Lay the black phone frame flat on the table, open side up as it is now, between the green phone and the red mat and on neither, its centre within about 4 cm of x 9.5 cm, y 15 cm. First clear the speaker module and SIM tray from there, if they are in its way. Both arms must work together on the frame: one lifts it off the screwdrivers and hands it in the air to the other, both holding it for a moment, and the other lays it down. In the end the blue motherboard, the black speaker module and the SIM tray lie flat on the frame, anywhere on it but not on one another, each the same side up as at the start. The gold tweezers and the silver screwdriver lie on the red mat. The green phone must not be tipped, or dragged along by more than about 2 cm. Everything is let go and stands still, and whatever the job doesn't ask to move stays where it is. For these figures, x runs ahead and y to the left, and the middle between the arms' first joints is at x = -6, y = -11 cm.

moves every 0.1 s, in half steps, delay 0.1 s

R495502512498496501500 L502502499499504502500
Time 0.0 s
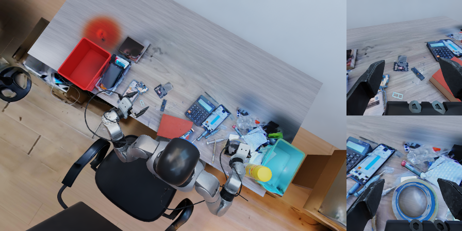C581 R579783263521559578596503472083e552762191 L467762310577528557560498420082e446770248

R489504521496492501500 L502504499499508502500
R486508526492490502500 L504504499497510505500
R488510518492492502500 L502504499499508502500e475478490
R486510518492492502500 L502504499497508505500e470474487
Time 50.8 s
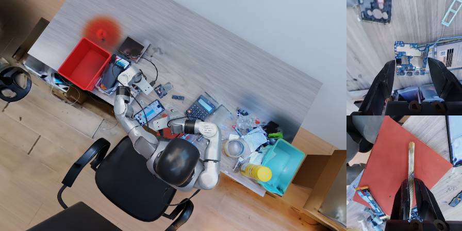C581 R499796282488599496474501597008e538730269 L459796337505600499427503431049e448744294

L493512489495500503490
L494508493
L499504496
hold
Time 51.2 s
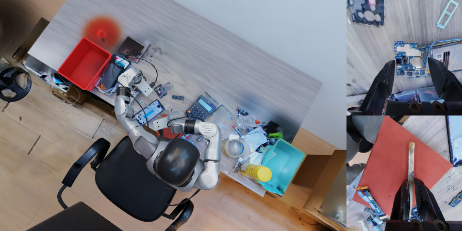C581 R499796282488599496474501597008e538730269 L458797335503600497427500431049e448746294

hold
hold
R500500500500500500513
R500500500500500500513
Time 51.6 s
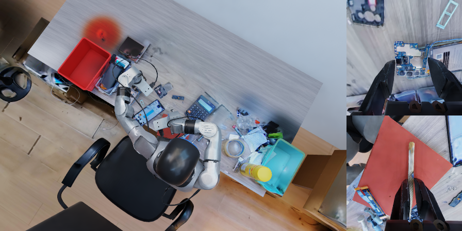C581 R499796282488599496474501597010e538730269 L458798335503600497427500431049e448746294

R498500501500500500509
hold
hold
hold
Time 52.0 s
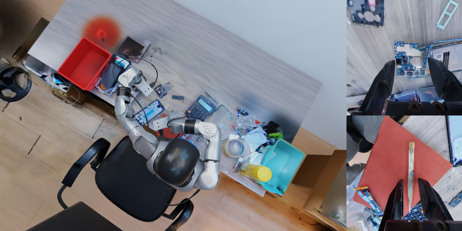C581 R499796282488599496474501597020e538730269 L458798335503600497427500431049e448746294

hold
R500488500
R502476499
R503472497
R513478488 L500500494
R521484484 L501500487
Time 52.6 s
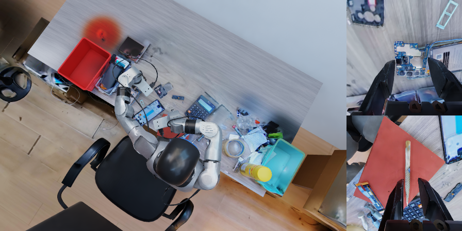C581 R499792283488599498474499597020e540727269 L458798334503600496427499432049e447745293

R526486483 L502498485502502499490e476482488
R526488483497500503500 L508492490e477474490
R528488482 L506498484
R523490484 L510504483
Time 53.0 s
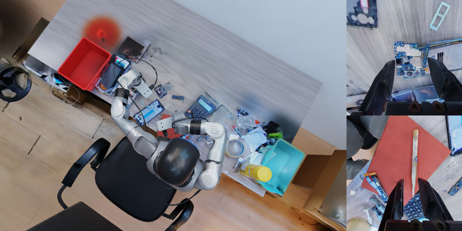C581 R504790281488599497475499597020e544726269 L457798332501600497426499432049e444743291

R522494482 L506498484499502496490
R524498481 L506496484
R528502480497500503500 L505496480
R530502480 L508494481503500495490e482470488
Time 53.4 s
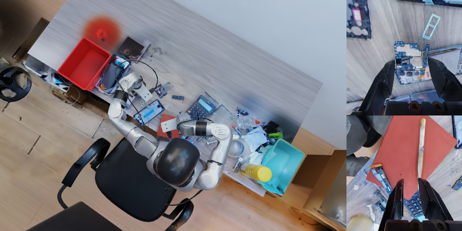C581 R509789279486599497475499597020e551724267 L458799327501600495425498434049e441741289

R530504480 L508492483503502495490e483468490
R530502480 L506498478
R530504480497500503500 L508504475
R530502480 L507498480501500498490
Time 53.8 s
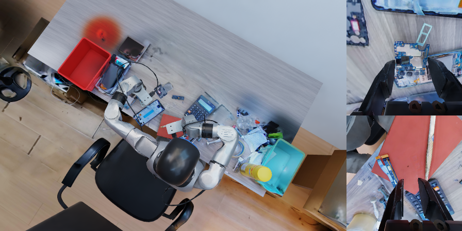C581 R514789277485599497476500597020e556724265 L458799324502600496424499435049e439738287

R528504480 L508494481
R528502482 L508494481501502498490
R530504482 L509494479
R531504484499498502500 L509496479
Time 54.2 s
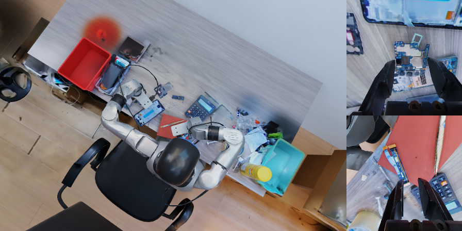C581 R520789274484599496477500597020e561723261 L458799319502600495423498436049e436734285

R528504482 L505496478503500497490
R528502482 L508496481
R528504480497498503500 L509494481503502495490
R530504480 L509496481
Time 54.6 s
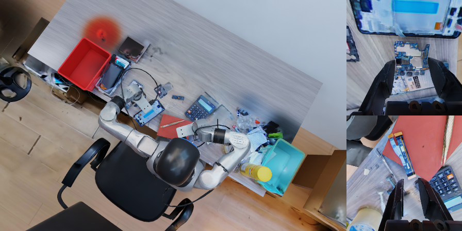C581 R525789273483598497477499597020e566722257 L458799314501600496423498437049e436728284

R528506480 L507498480
R528508480 L507498480501500498490
R528510480 L509500479
R530510480496498501500 L506500478501500498490
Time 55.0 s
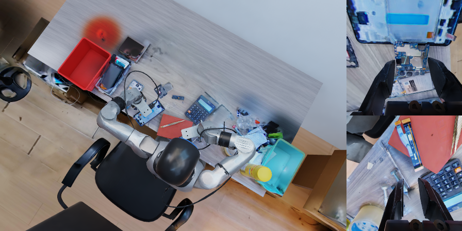C581 R531789270482598496477499597020e571721252 L459798310502600497421500439049e438721284

R530510480 L504504474
R530510480497498503500 L499506471498500499490
R528512480 L499506471
R526510481 L495506472
